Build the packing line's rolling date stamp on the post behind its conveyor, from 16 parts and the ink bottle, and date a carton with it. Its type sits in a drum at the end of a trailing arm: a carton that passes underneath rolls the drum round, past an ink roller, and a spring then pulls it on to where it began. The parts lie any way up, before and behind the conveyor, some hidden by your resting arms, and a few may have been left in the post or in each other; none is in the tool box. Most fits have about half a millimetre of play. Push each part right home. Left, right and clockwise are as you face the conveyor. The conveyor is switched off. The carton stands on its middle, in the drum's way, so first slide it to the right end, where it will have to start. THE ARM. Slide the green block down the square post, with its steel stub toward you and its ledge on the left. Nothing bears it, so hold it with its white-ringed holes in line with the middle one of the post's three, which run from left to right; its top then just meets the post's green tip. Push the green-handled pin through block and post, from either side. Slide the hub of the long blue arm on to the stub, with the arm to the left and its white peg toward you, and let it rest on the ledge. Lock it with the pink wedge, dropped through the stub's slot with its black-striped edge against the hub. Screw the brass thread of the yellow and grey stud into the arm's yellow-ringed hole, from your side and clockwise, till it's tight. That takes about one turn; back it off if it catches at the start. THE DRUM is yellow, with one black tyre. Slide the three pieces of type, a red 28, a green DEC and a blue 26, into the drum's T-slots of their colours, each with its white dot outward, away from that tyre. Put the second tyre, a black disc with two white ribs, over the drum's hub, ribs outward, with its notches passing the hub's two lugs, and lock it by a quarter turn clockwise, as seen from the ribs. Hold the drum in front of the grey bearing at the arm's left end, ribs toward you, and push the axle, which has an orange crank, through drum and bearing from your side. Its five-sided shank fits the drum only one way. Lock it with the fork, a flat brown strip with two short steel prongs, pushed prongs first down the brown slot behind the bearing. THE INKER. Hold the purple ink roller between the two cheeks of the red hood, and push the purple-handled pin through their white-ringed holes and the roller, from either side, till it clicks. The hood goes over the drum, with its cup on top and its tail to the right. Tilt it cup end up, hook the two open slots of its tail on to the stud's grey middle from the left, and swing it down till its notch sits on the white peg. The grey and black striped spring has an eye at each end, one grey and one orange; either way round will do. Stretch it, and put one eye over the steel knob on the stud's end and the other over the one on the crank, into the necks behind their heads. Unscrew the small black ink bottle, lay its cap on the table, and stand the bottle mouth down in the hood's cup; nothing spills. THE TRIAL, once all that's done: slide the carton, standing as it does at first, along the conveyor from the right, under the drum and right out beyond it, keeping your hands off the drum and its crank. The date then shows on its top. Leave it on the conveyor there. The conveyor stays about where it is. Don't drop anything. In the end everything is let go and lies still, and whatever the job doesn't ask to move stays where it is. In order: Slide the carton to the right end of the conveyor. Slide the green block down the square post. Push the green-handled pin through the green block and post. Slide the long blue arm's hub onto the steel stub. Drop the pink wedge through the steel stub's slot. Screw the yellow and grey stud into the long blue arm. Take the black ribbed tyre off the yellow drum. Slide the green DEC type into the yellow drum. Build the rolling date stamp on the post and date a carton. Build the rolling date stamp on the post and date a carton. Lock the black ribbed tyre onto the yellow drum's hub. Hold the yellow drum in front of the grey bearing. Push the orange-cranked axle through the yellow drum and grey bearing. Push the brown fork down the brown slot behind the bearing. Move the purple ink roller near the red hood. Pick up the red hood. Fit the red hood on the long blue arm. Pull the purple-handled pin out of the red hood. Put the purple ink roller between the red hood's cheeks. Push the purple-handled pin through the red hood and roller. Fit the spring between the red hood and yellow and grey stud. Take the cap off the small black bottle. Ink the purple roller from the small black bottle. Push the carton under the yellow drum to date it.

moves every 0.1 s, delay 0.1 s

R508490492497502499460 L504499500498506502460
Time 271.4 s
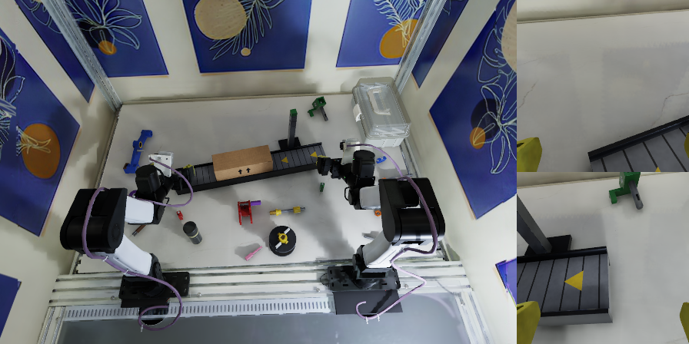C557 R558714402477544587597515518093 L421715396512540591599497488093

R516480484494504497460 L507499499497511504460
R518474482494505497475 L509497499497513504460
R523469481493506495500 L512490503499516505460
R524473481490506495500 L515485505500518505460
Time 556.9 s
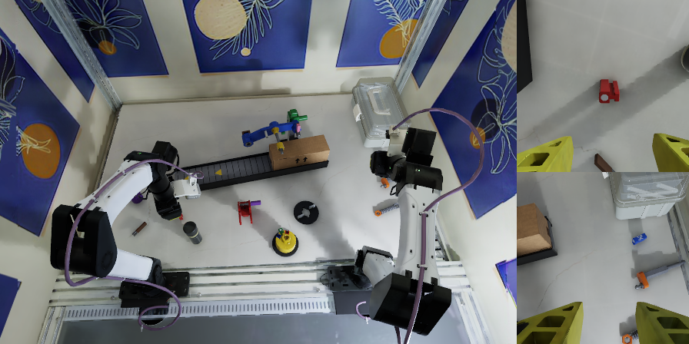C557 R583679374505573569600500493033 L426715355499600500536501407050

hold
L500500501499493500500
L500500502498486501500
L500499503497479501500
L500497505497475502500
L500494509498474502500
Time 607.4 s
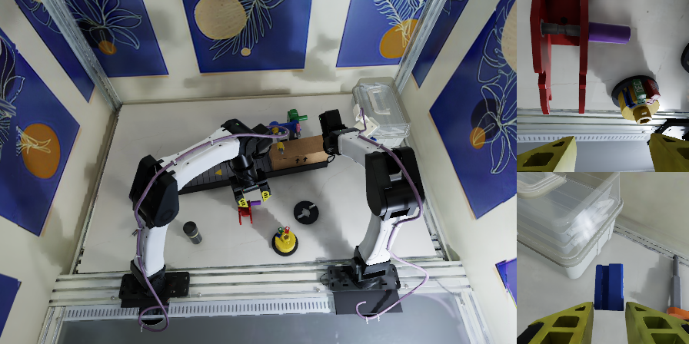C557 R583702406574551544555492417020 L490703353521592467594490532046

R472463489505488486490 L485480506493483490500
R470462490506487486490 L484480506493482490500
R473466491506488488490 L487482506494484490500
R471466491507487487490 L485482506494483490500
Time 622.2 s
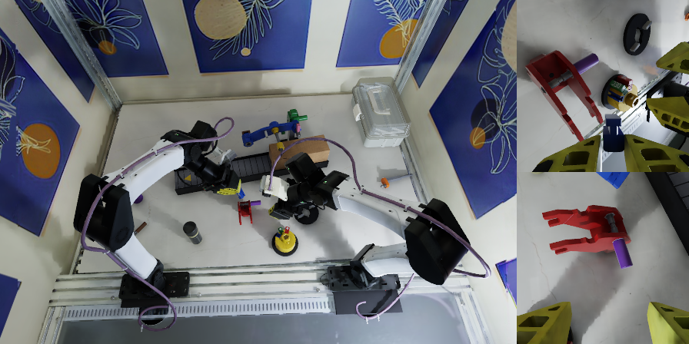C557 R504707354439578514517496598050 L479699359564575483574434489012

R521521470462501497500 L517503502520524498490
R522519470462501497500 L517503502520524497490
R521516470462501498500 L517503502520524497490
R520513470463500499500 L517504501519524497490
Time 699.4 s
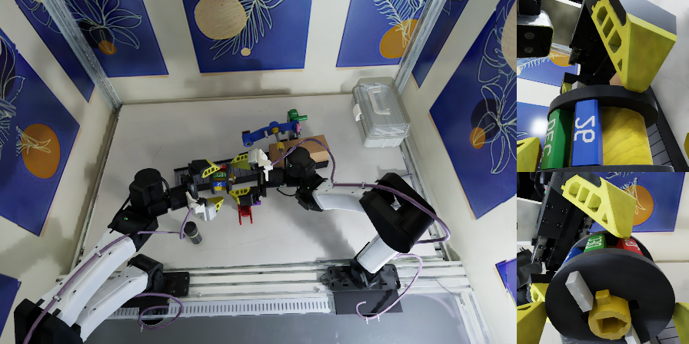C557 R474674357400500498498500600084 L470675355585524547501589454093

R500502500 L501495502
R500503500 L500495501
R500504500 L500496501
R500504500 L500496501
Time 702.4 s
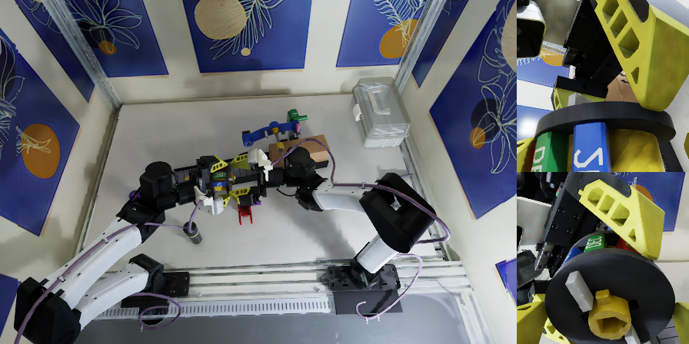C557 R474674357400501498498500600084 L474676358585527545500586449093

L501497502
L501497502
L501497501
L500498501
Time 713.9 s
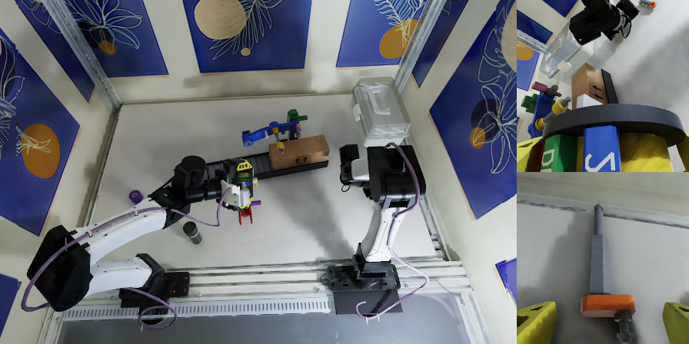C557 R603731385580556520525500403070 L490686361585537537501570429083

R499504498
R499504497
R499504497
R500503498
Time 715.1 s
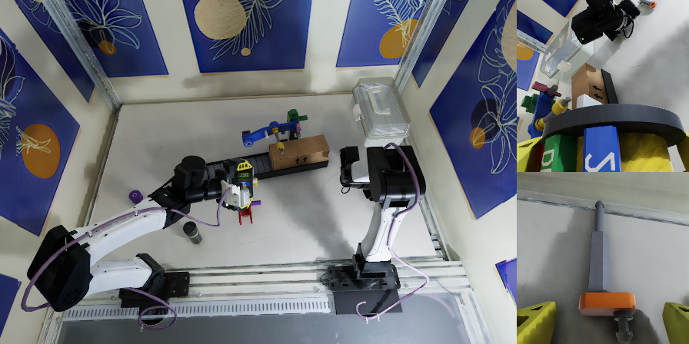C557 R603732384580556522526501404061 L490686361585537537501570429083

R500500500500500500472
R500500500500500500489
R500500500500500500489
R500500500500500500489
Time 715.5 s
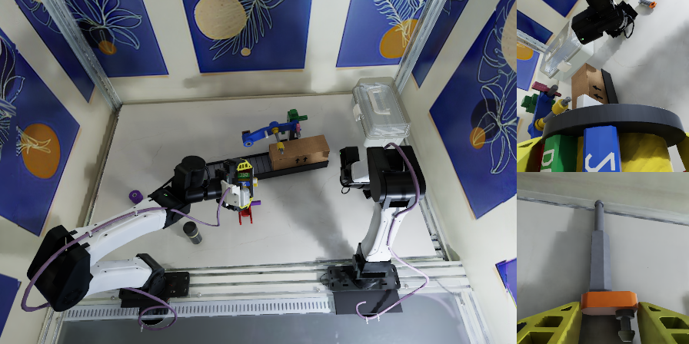C557 R603732384580556522526501404035 L490686361585537537501570429083

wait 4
R500491500 L486500506504498500490
R500482500 L472501512507495500490
R500478500 L468501514509494500490
R497472495498496502490 L466498517512494500490
R496469492496493503490 L468496516515496500490
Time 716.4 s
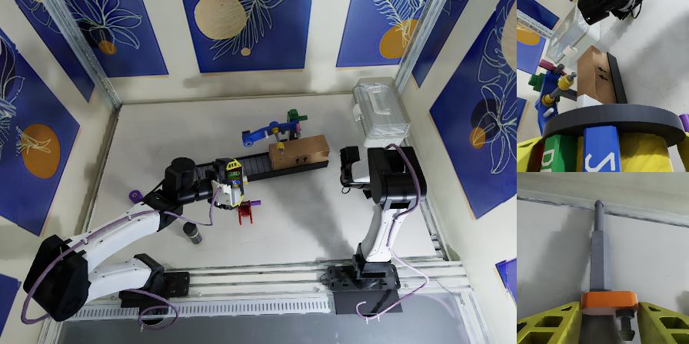C557 R603731383579557522527499404035 L481688364581537545506571430083

R494469487494490505490 L465494518517496500490
R496479487494492503490 L478491513515499500490
R494486484491490504490 L478488512517500500490
R492490484490488504490 L475488513518499501490
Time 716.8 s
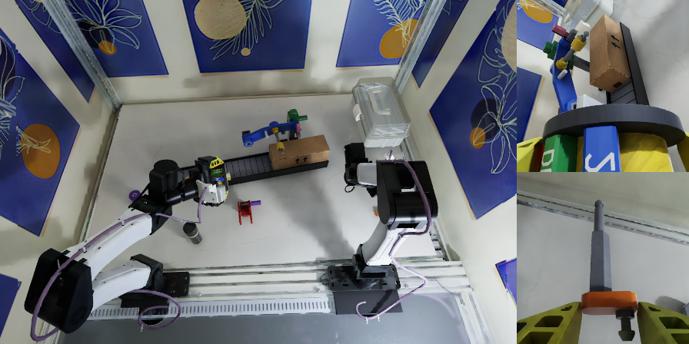C557 R602723381575560526534498406035 L469690369576535555510577436083

R490487482490486506490 L466490515519497501490
R493487488493490504490 L477489512516498501490
R489487490492488505490 L478489511517499502490
R485489488490484505490 L475488512518499503490
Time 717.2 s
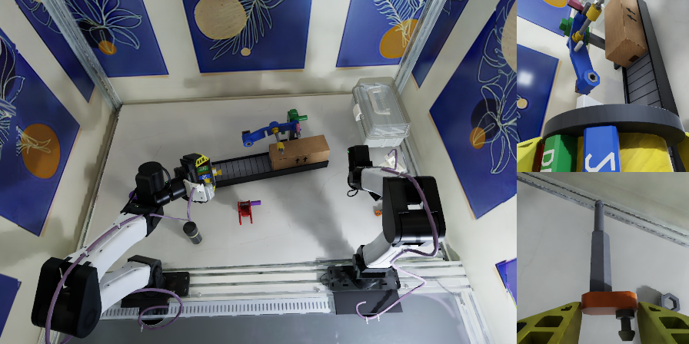C557 R600721377569566529545492411035 L458690373571531563513582445083

R486489488491485505490 L477489511517499503490
R483487487491483506490 L486489508514500503490
R480488486490480506490 L500488503511504502490
R475489485489477507490 L505490501508505501490
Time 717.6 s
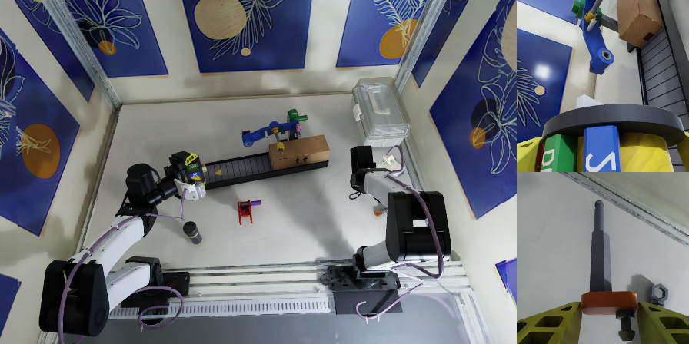C557 R596718374561572533557488419035 L451690376567527569514587453083

R473488484489475507490 L504492501507504501490
R471489487489473507490 L503493501506503501490
R468491488489472507490 L503493501506503501490
R465491490489471507490 L503495501504502501490
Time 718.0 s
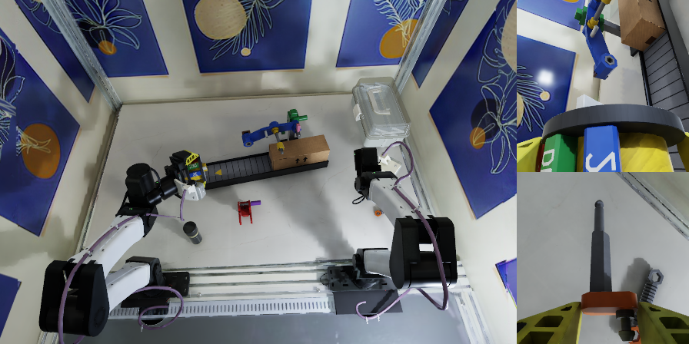C557 R590715370549579538574486434035 L451688376568525569512589456083

R464490492490471507490 L502497501503502501490
R463487496492471508490
R463483499495471508490
R461479504498470508490
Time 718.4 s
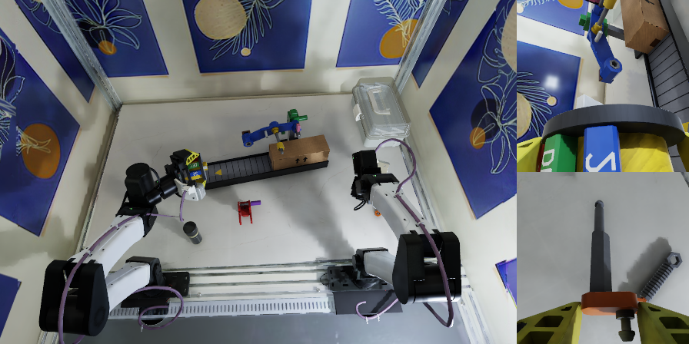C557 R582715366534586538589484458035 L452687376570523568510591459083

R460477505499470508490
R459477506500470508490
R459476506500470508490
R458476506501470508490
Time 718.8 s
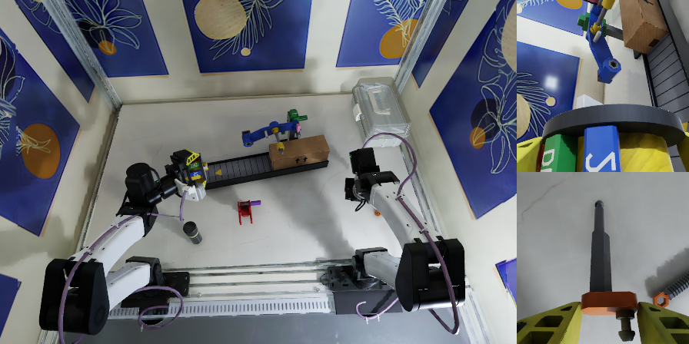C557 R573713366518590540598488484035 L452687376570523568510591459083

R457475506502470508490
R456475506503469508490
R456475506504469509490
R456474506505469509490
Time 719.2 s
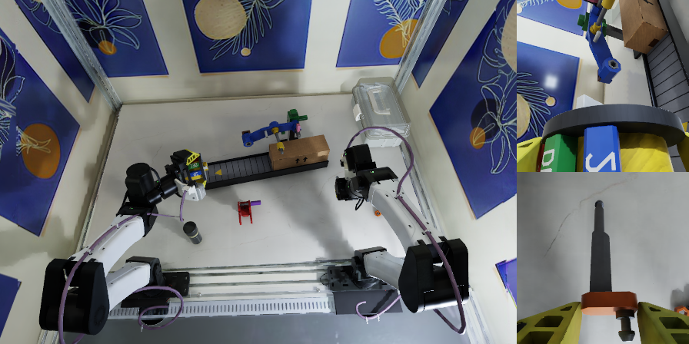C557 R563710366502592540599493511035 L452688376570523568510591459083

R455474506505470509490
R454473505505469509490
R454473505505469509490
R455474504506470510490
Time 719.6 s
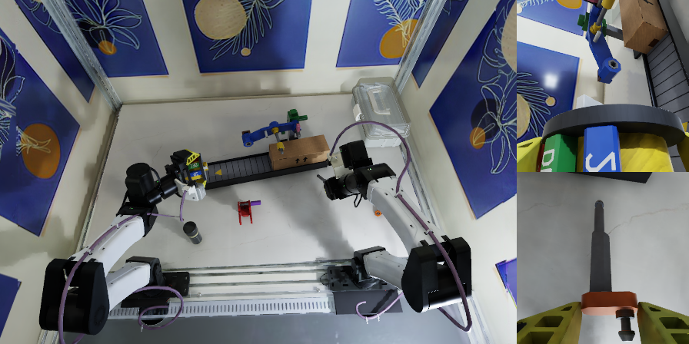C557 R552707367486591540593498537035 L452688376570523568510591459083

R455474503506470510490
R454473503507469510490
R453471504508469511490
R453470505509469512490
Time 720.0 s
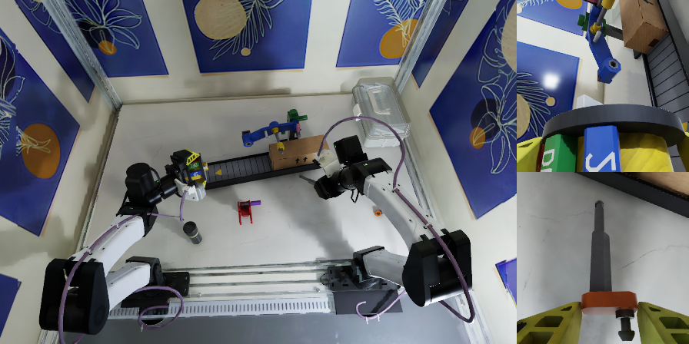C557 R543704367471589535580502560035 L452688376570523568510591459083

R453470505510469512490
R452469507512469513490
R451468508513469513490
R451466511514470514490
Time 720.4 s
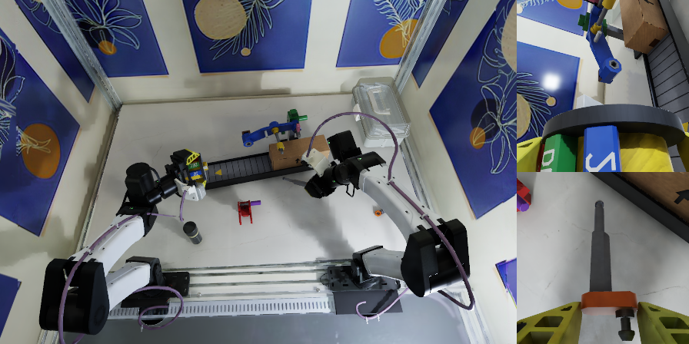C557 R533701367457586528562505579035 L452687376570523568510591459083

R450464513515470515490
R450464514516470516490
R451464514517470517490
R451465515517470517490
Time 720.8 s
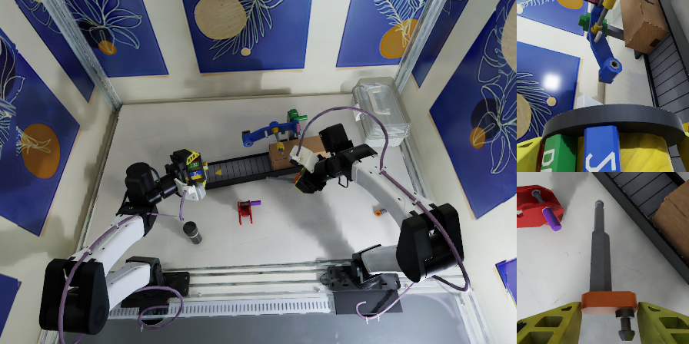C557 R523698370445580522540503592035 L452687376570523568510591459083

R451465515517470517490
R450465517518470518490
R451465517518470519490
R452466517519471519490
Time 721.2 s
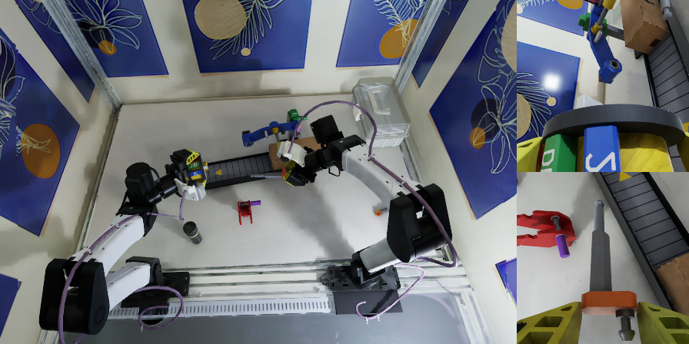C557 R513696375433573514517497598035 L452687376570523568510591459083

R453466517519471520490
R453467518519471520490
R455468519519472520490
R464471513516478517490
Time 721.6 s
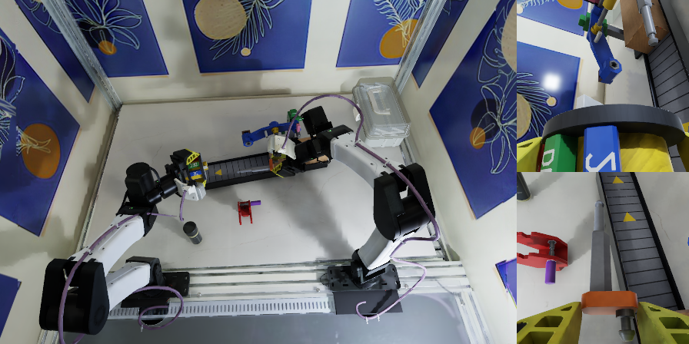C557 R503694381423564506495486599035 L452687376570523568510591459083

R467473510514481516490
R469473507512482515490
R468473509511483515490
R471475507510485514490
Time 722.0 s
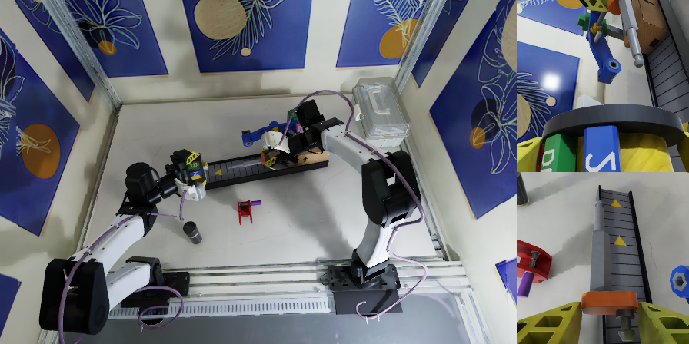C557 R497692386418557500483475595035 L452687376570523568510591459083

R474477500507488512490
R475477496505490511490
R476476494504492510490
R476477494504493509490
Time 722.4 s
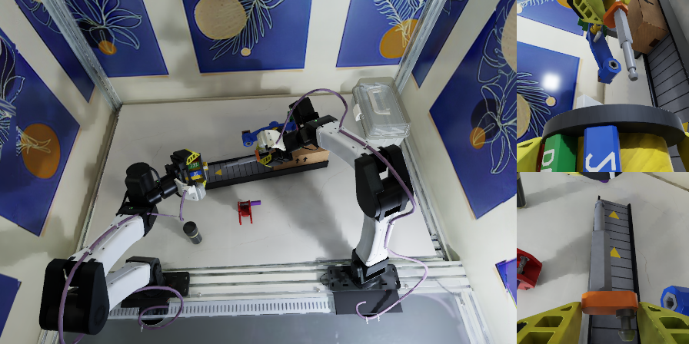C557 R493692388415553497478470593035 L452687376570523568510591459083

R477478495503494508490
R478479495502495508490
R481480496501496508490
R484480498501496507490
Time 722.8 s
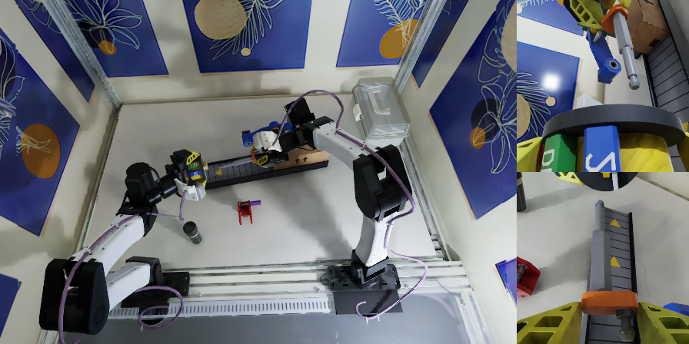C557 R489691387415552496476467591035 L452687376570523568510591459083

R487481498500497507490
R487482497500496506490
R488482497500496506490
R488482497500496506490
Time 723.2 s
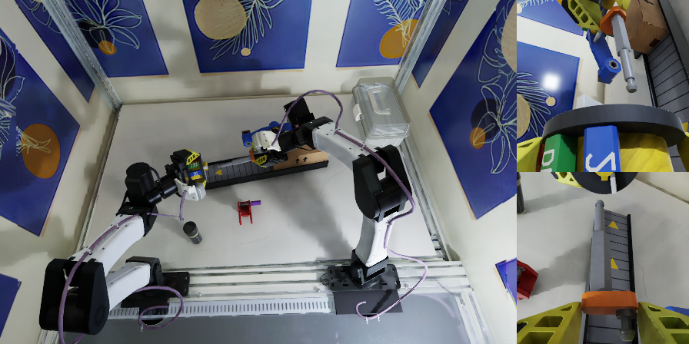C557 R489691387414551496476467591035 L452687376570523568510591459083

R489484496499497506490
R492489496499498505490
R496494498499499503490
R499497499
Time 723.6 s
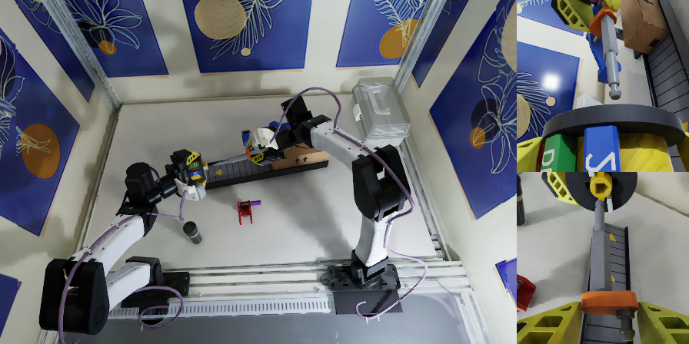C557 R486687386412548494475466591035 L452687376570523568510591459083

hold
hold
hold
hold
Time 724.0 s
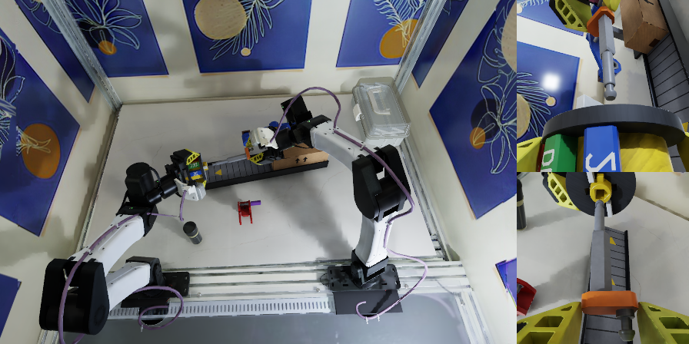C557 R486686386412546493475466591035 L452687376570523568510591459083

R498500499502500500490
R495500498503501501490
R495500497503501501490
R494502496
R495503496
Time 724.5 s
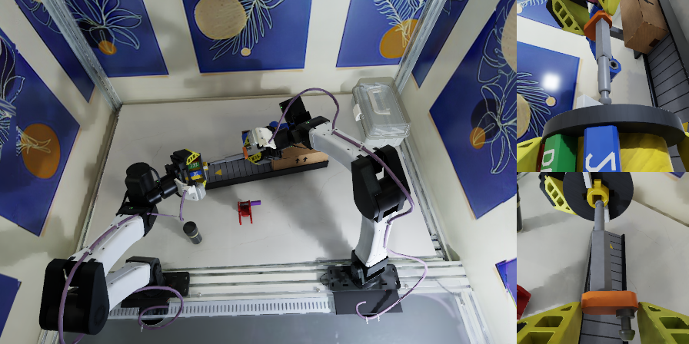C557 R484686386411545494476464590035 L452687376570523568510591459083

R496502496
R499503497
R501504498501502498490
R502505498501502498490
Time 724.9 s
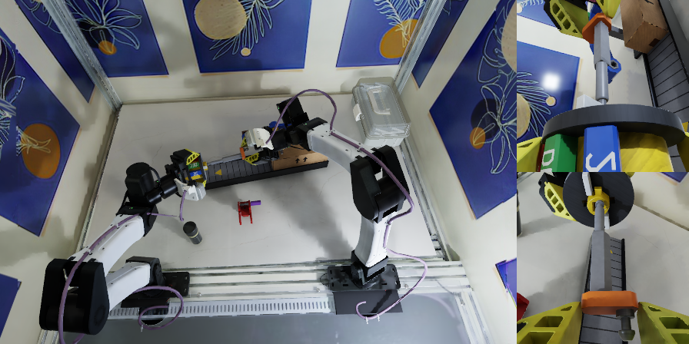C557 R482685386410544494476463590035 L452687376570523568510591459083

R502504498501502498490
R502504498501502498490
R502504498501502498490
R502503498501502498490
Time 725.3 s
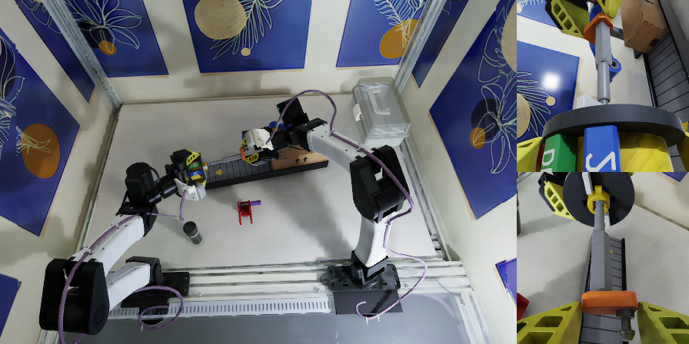C557 R482686385410544494476464590035 L452687376570523568510591459083

R502500499
R502496500
R502496500
R501496500
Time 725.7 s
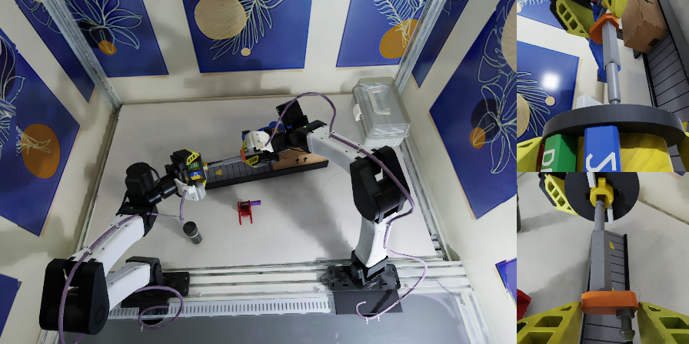C557 R482687385411546495476464590035 L452688376570523568510591459083

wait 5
R500501500
R499501500
R498501500
R496501499
R493501499
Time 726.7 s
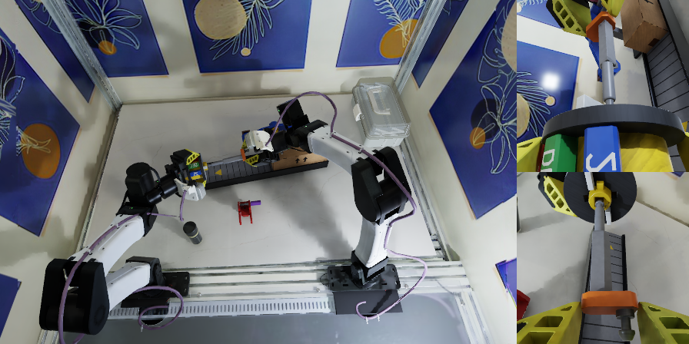C557 R482686385411545496477463590035 L452688376570523568510591459083

R491501498
R491501499
R493501500
R496501501
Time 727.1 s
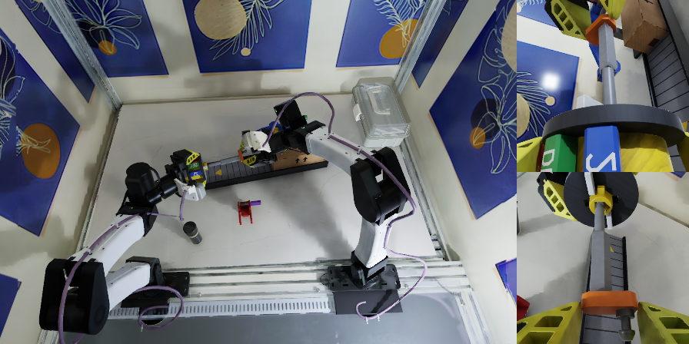C557 R480686384411546496477463590035 L452688376570523568510591459083

R497502501
R497501501
R497502501
R498501501
R498501501
R498502501
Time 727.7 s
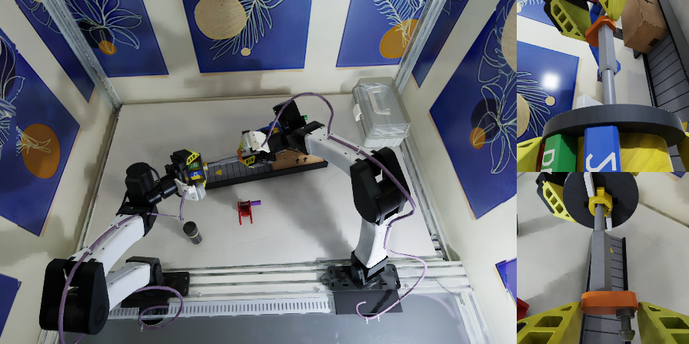C557 R480686384411546496477463590035 L452688376570523568510591459083

R498502501
R498502501
R499502501
R499502501
R499502500
R499502500
hold
R500502500
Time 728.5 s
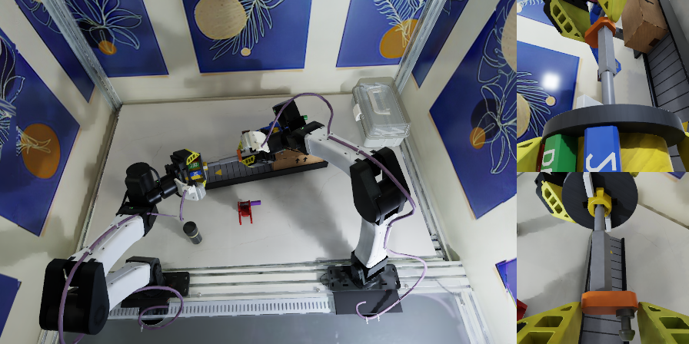C557 R479686384411545496477462590036 L452687376570523568510591459083

hold
hold
hold
hold
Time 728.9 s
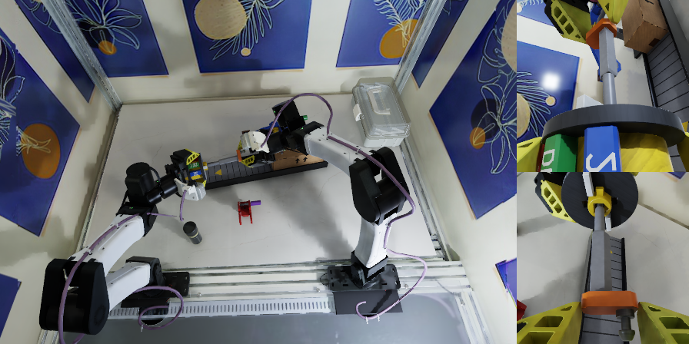C557 R479686384411545496477462590036 L452687376570523568510591459083

R496500498
R492500497
R487499496
R483498496
R481498496
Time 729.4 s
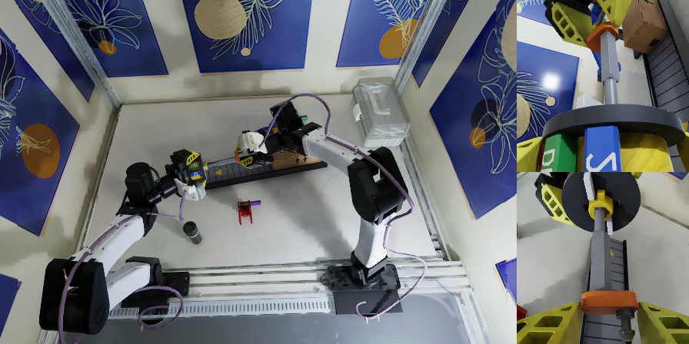C557 R477687383411545495477463590036 L452687376570523568510591459083

R481498496
R486498498
R489499499
R491499499
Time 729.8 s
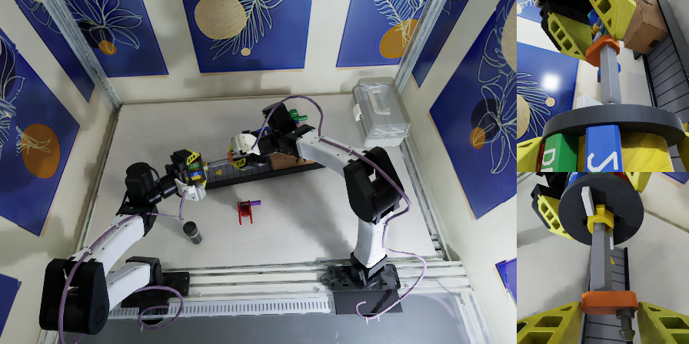C557 R472686382411545495476463590036 L452687376570523568510591459083

R490499499
R490499499
R489499499
R490499499
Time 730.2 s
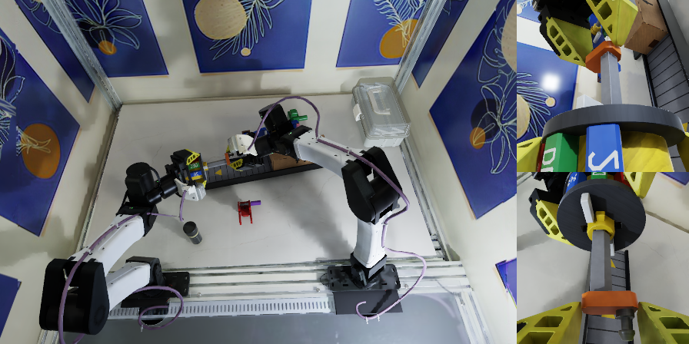C557 R470686381411545495477464590036 L452687376570523568510591459083

R489499499
R489499499
R491499499
R494499500
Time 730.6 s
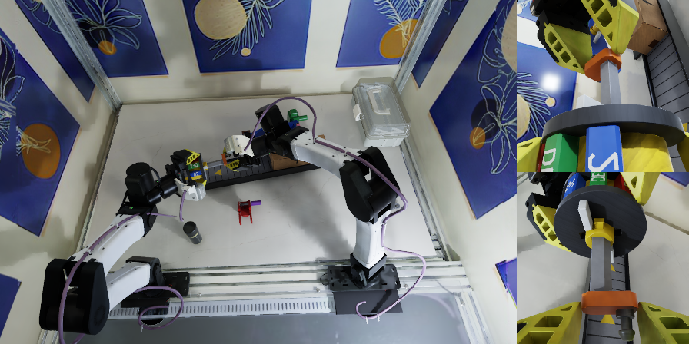C557 R468686381411545495476463590036 L452687376570523568510591459083

R496499500
R497499500
R497499500
R497499500
R497499501
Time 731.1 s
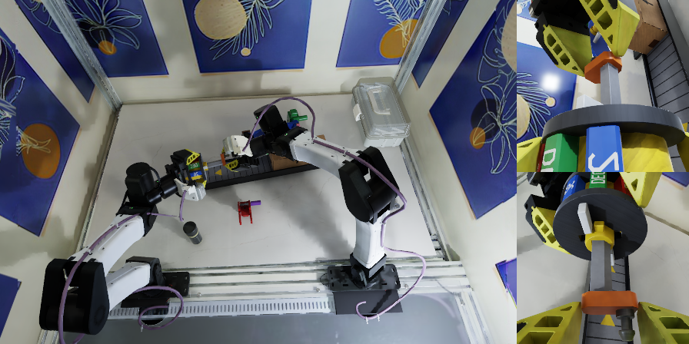C557 R467686381411545495477463590036 L452687376570523568510591459083

hold
hold
hold
R502500501
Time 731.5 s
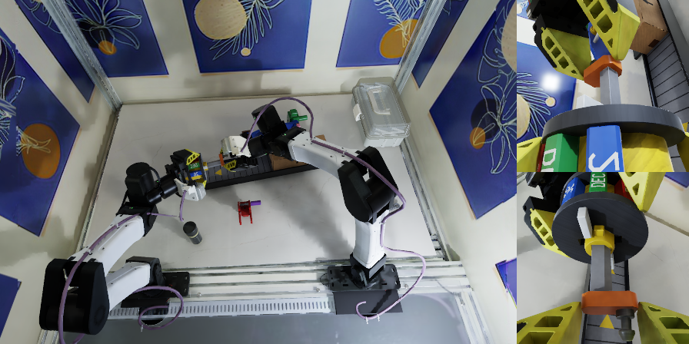C557 R466686380411545495476463590036 L452687376570523568510591459083

R502500501
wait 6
R498500500
R495500499
R489500497
R484500496
R480500494
R478500494
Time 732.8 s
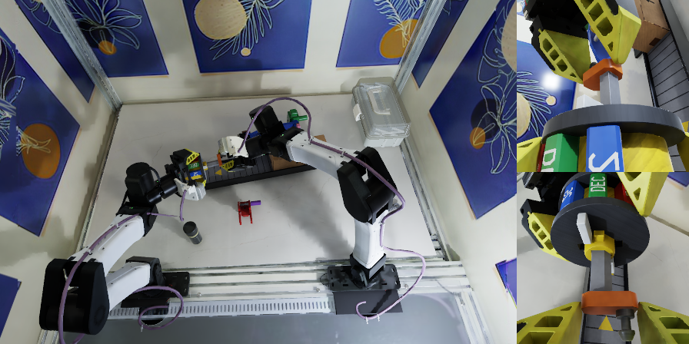C557 R464686380411546496477462590036 L452687376569523568510591459083

R476500494
R475500494
R481500495
R485498493500497503490 L504499497500502499490
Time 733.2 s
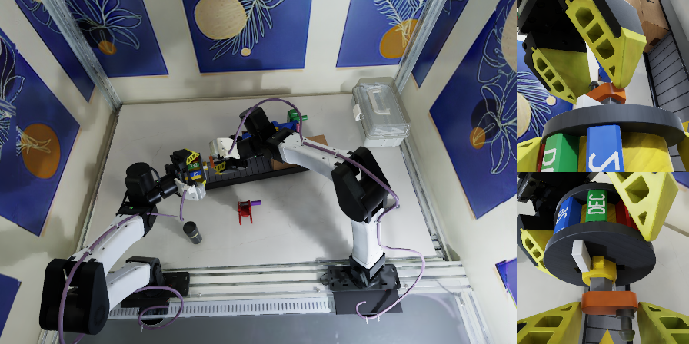C557 R458686378412547496477463590036 L452687376569523568510591459083

R487497492501496504490 L506498495500504499490
R486495490501495505490 L507498495500504499490
R487496491501495505490 L507498495500504499490
R489496492501496504490 L506498495500504499490
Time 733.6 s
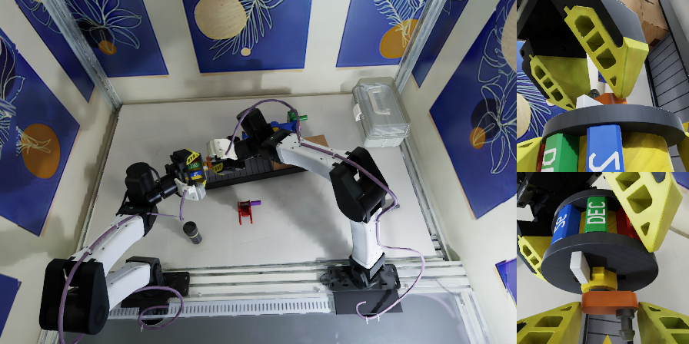C557 R457686378412547496476463590036 L452687376570523568510591459083

R490496493501496504490 L505498496500503499490
R490496493501496504490 L505498496500503499490
R490496493501496504490 L505498496500503499490
R490496493501496504490 L505498496500503499490
R492497496500497503490 L503499497
R494498498500498503490 L501500499500501499490
R497499500500499502490 L500500500500500499490
